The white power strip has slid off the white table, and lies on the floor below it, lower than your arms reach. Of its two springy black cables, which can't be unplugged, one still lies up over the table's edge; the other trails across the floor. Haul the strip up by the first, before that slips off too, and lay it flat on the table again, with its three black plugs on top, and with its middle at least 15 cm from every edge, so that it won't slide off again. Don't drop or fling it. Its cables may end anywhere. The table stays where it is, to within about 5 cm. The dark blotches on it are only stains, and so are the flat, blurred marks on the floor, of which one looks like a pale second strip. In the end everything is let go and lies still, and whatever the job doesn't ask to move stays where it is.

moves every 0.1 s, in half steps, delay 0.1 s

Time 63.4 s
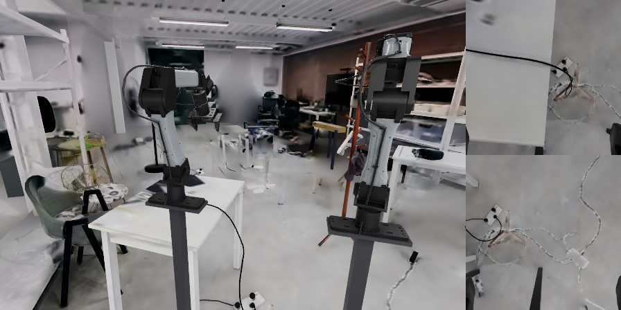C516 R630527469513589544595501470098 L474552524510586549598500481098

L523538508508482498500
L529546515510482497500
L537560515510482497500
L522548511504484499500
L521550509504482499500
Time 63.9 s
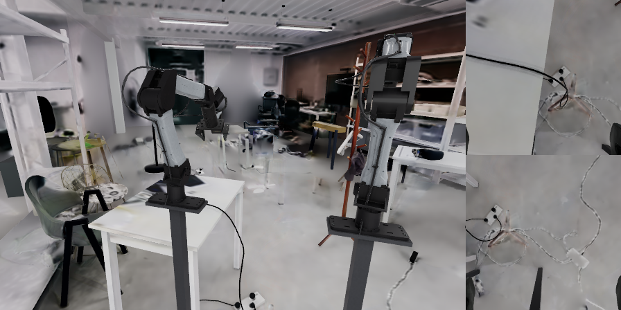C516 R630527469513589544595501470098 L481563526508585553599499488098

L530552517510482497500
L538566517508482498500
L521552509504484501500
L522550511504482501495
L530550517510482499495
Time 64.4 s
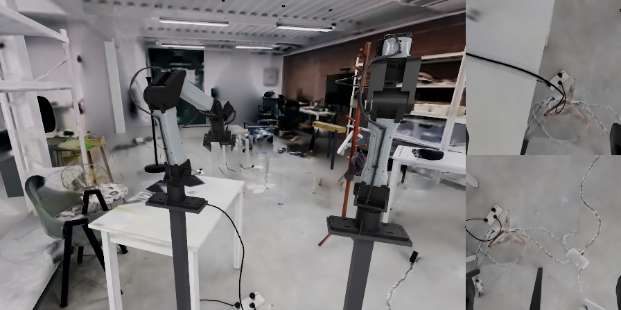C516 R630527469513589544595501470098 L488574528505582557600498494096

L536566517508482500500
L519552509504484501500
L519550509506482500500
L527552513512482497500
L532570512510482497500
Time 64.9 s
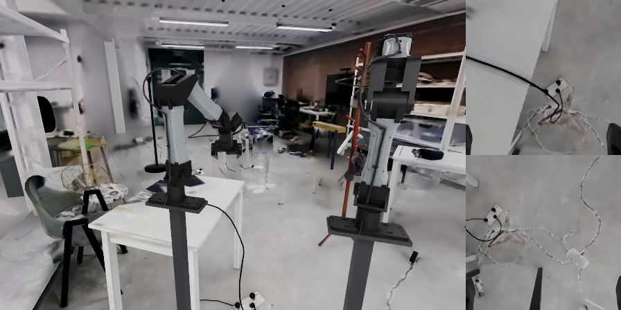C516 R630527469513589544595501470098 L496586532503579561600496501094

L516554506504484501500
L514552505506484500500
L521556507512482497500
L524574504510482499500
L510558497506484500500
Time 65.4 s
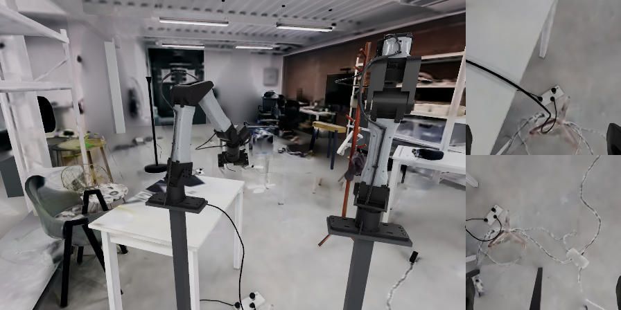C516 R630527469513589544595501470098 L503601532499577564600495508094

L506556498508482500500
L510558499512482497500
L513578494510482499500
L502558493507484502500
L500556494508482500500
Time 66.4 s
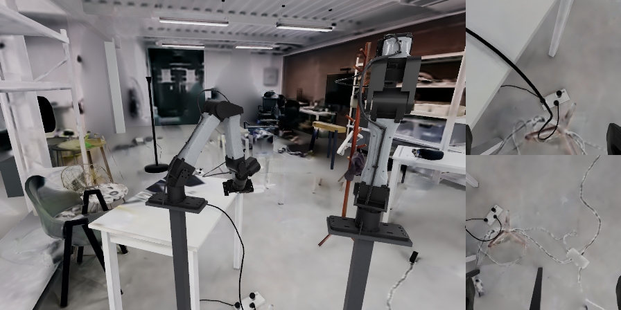C516 R630527469513589544595501470098 L506630528489573567597494523091

L524564506519482493500
L513548503513484494500
L513548503513484494500
L521550509516482491500
L523568502517482493500
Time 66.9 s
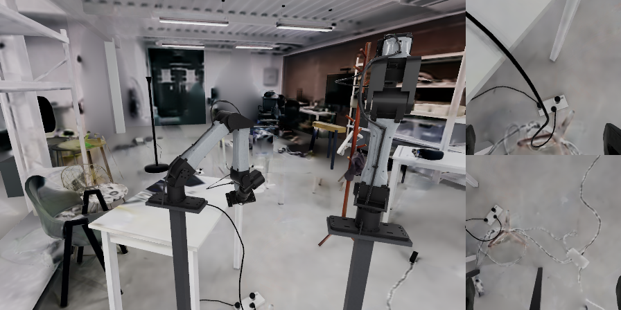C516 R630527469513589544595501470098 L509643527485570570595491530089

L515550500515484496500
L514548505517484493500
L517552510518484491500
L516570506517484493500
L509552502513486496500
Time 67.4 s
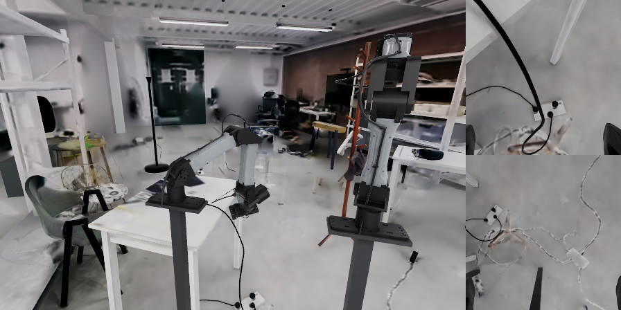C516 R630527469513589544595501470098 L511659525480567572592488536089

L506552507513488496500
L506556513513488494500
L499574511512490497500
L496556507510492499500
L495554514510492499495
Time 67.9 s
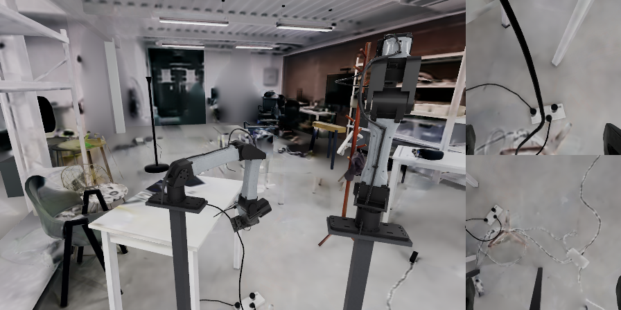C516 R630527469513589544595501470098 L511673525477565573590486541089

L498552521510494497495
L494556522510494497500
L488552518506496500500
L488528518506496500500
L493520521506496500500
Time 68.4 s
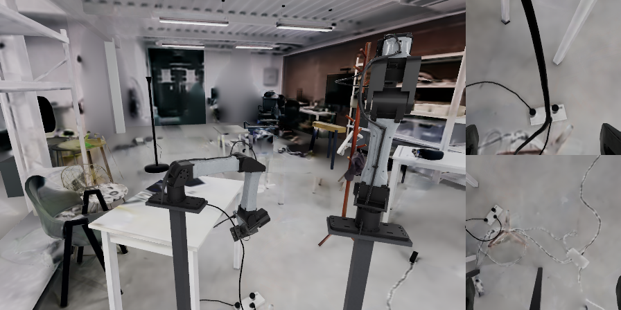C516 R630527469513589544595501470098 L510684527477564574589483542085

L498518521506498500500
L495522518506498500500
L488522516
L489520513
L492516515
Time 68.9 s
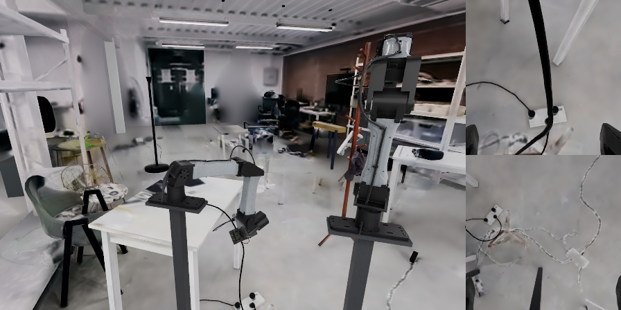C516 R630527469513589544595501470098 L510689528477563574589483542085

L494514516
L494514516
L494512514
L495508512
L496504509
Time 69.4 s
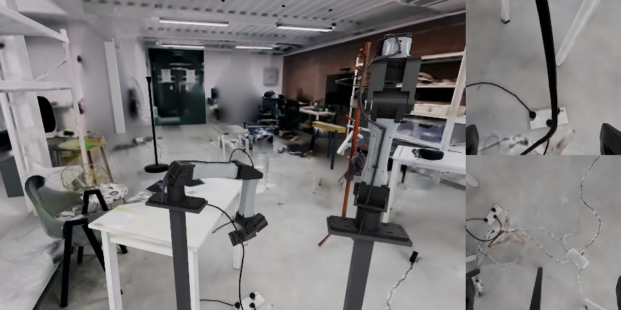C516 R630527469513589544595501470098 L509692529477563574589483542085

L499500511
L499500511
L499500511
L499500511
L498500507
L497498505
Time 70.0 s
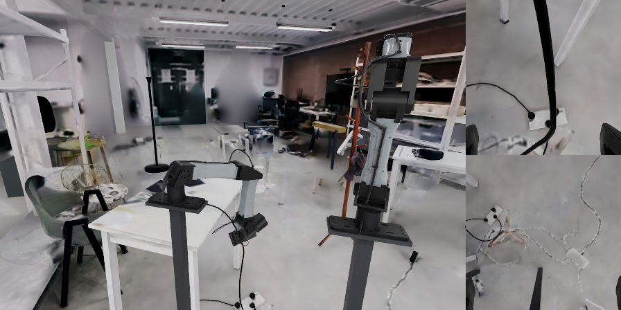C516 R630527469513589544595501470098 L509692530477562575589482542085

L497498503
L499498502
hold
hold
hold
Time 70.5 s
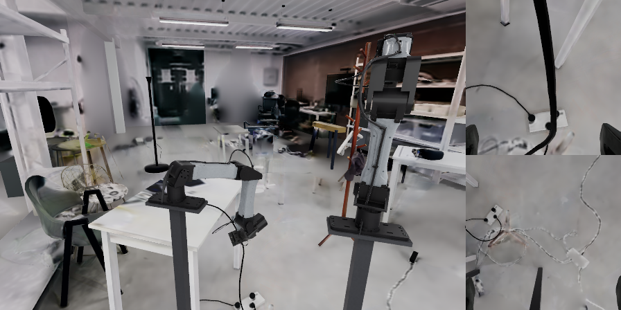C516 R630527469513589544595501470098 L509692530477561575589482542085

L497510513
L497518526
L492528538
L493532541
L497536542494504502500
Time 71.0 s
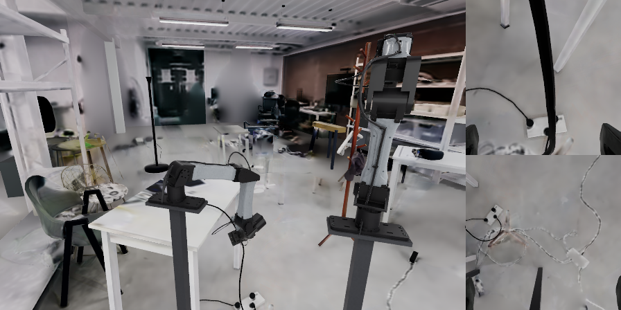C516 R630527469513589544595501470098 L507695536475560576588481544085

L500536544494504502500
L503530534494506502474
L501528525492506502474
L503520510492506502460
L504514501494506502460
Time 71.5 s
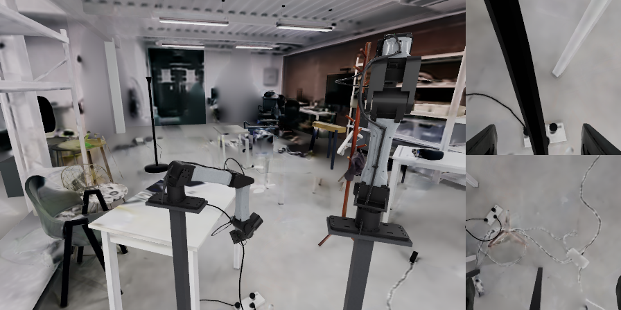C516 R630527469513589544595501470098 L506700544475560576588481544044

L505508496494504502460
L505508495494504500475
L505506496496504499492
L507506496496504499495
L505504496496502499495
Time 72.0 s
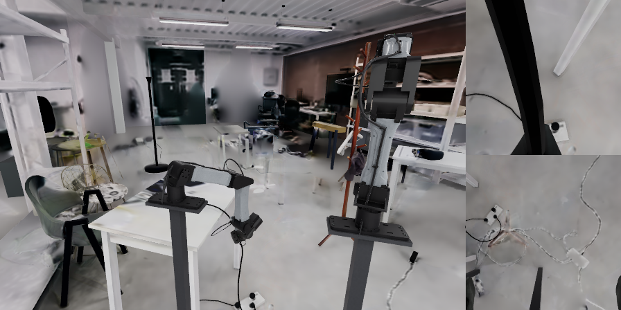C516 R630527469513589544595501470098 L507701544476560576589482543005

L503504497496502499495
L516474500499506498495
L528442503503510497495
L546400510507516496495
L574360529514520492495
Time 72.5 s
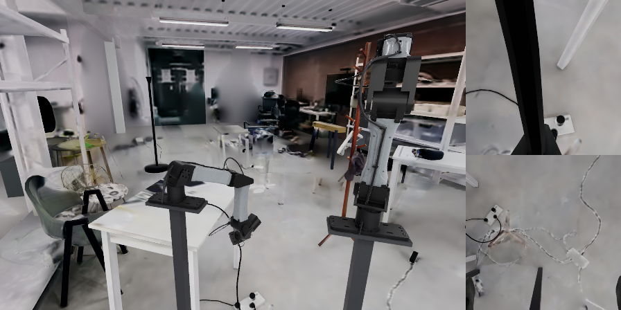C516 R630527469513589544595501470098 L504699541477563574590485540005

L574380535514516492495
L575376531515520494495
L567372519512522497495
L566356515512524499495
L579336524517526493495
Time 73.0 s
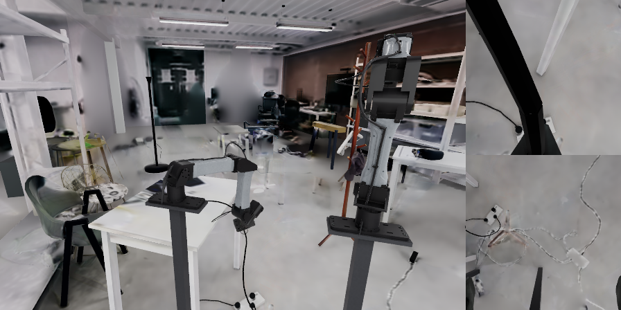C516 R630527469513589544595501470098 L514678544489560580594480528005

L567372523514518492495
L555374520514518492495
L547366514514518492495
L545342514518518489495
L548366522517514487495
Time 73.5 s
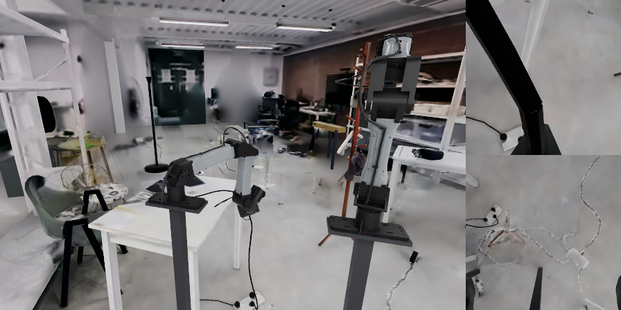C516 R630527469513589544595501470098 L521656546502555584595474515005

L546360523519514484495
L535356515519514484495
L533334516520514482495
L537360521518510483495
L537352521519510480495
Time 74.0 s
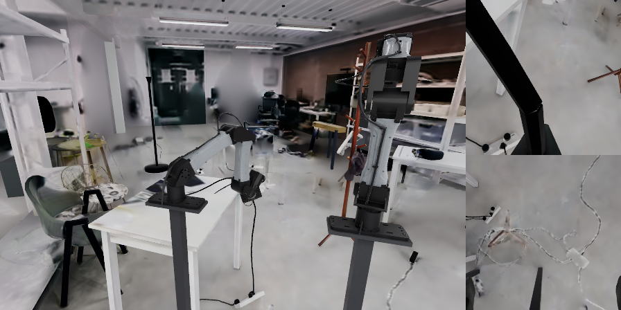C516 R630527469513589544595501470098 L527635548513548587594467504005

L530340519520512476495
L526358520521508478495
L532334526525508470495
L529320521524510468495
L522348519522508473495
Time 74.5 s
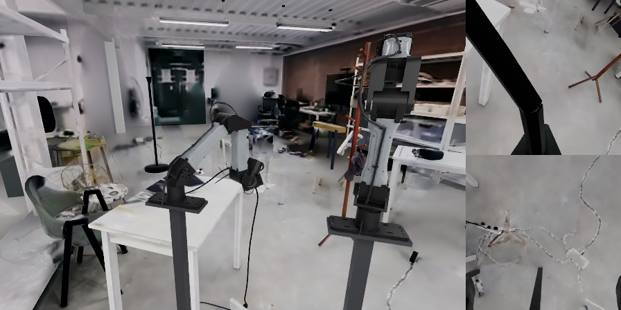C516 R630527469513589544595501470098 L529620547522544587592461496005

L525326522524508466495
L521316515525508464495
L516342512521506469495
L515326510523506464495
L510318506522508461495
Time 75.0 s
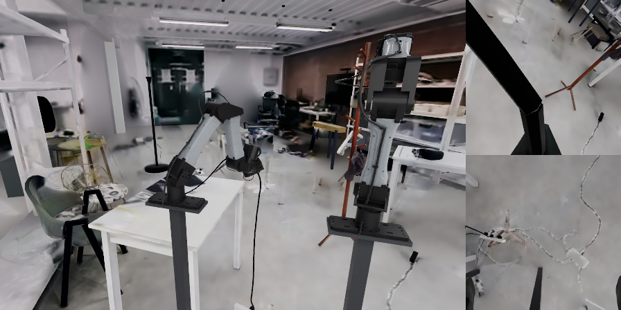C516 R630527469513589544595501470098 L532599548532533589586450488005

L505348505520506467495
L507330504520506461495
L506320498522508459495
L503344497519508464495
L505326496522508459495
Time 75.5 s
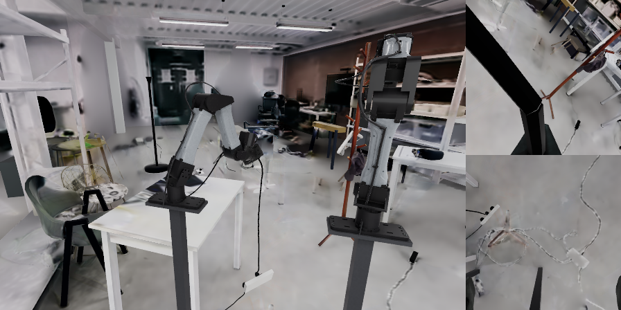C516 R630527469513589544595501470098 L531578549538522590578441481005

L504320491519512457495
L503348489517510464495
L503328487522512459495
L504318484521514457495
L503344487518512462495
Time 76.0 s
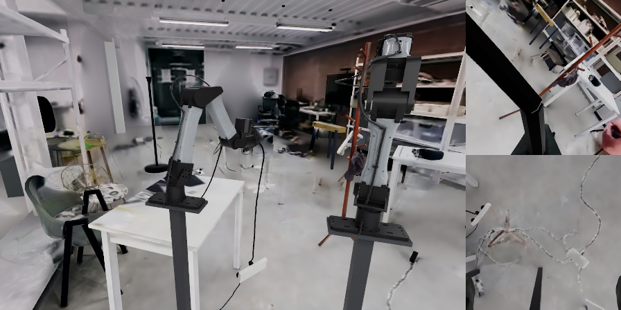C516 R630527469513589544595501470098 L531561548544514589570433476005

L502316485523512456495
L503342489520510461495
L501312489523510456495
L500326494524508460495
L498342494523506463495
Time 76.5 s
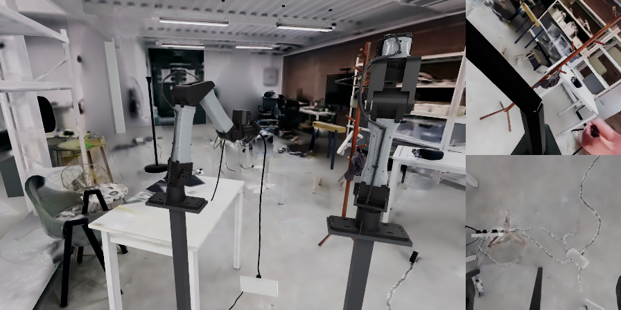C516 R630527469513589544595501470098 L532549546550508586561427471005

L495318491526506458495
L493336491523506463495
L492344492523504464495
L488314487526506460495
L488330487525506462495
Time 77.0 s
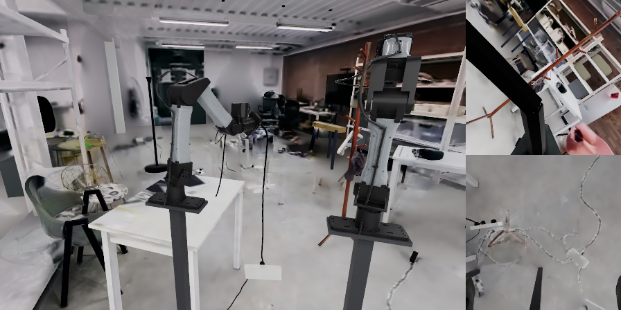C516 R630527469513589544595501470098 L533539547552501585555423468005

L487340485523506464495
L486312479526510460495
L490328480525510462495
L490338478525510464495
L488312470528512459495
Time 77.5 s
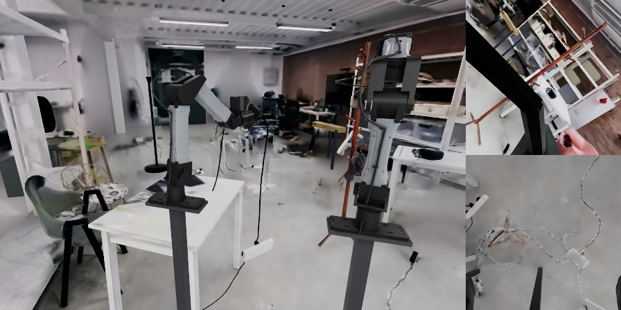C516 R630527469513589544595501470098 L533530547553495585549421465005

L488328472525512462495
L486338473525510464495
L484356471523508469495
L483326467525512464495
L483330469525512464495
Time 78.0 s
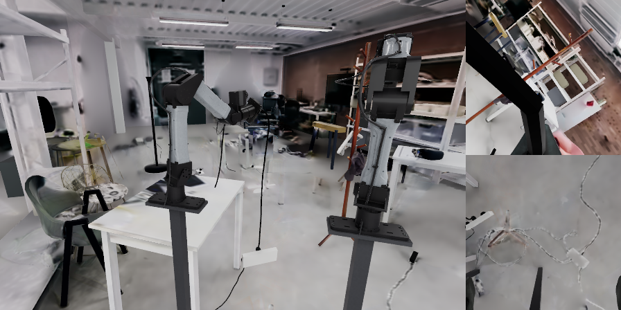C516 R630527469513589544595501470098 L534524547555492583545419462005

L479332469527510463495
L475350470524506466495
L474320468527510461495
L473326470525508464495
L473334468526508466495
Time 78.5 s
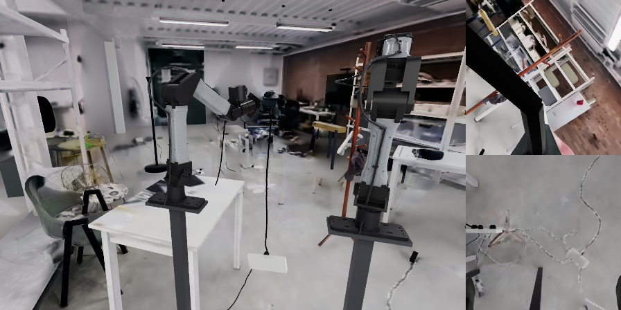C516 R630527469513589544595501470098 L535514547558485580537417458005

L470360467523506469495
L471330462525510464495
L471334464524510466495
L471340462524508466495
L471362462523506471495
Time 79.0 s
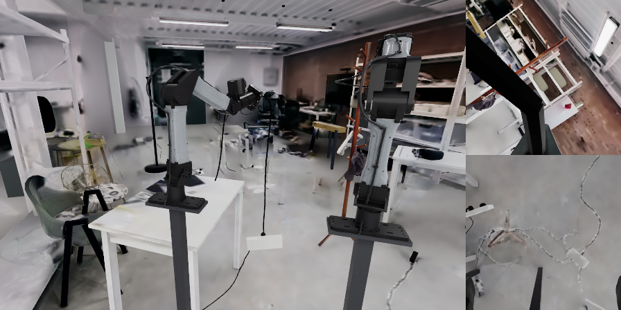C516 R630527469513589544595501470098 L535506547558479579532417455005

L469332457526512466495
L470334459524512466495
L469340457524510466495
L471366454523510471495
L470334450526514466495
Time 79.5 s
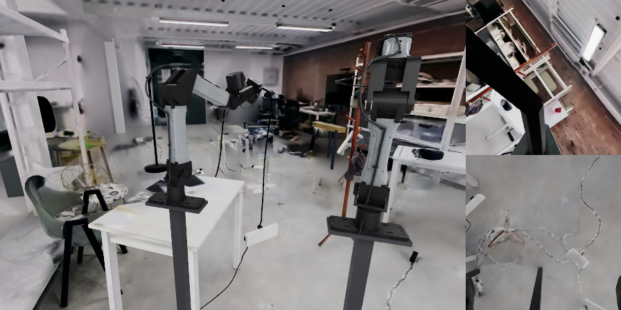C516 R630527469513589544595501470098 L535499547559475577527416452005

L470338450524512466495
L468342451524510468495
L465324449525514464495
L466338451524512466495
L464348452524510468495
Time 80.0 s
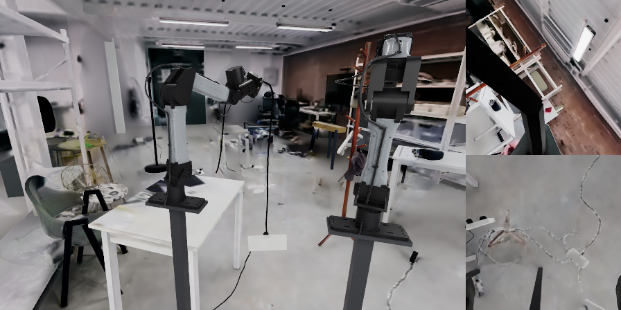C516 R630527469513589544595501470098 L535488546561469573519416448005

L461332451525512464495
L462350454523512469495
L461360457523508469495
L462344454524512466495
L465366458521510471495
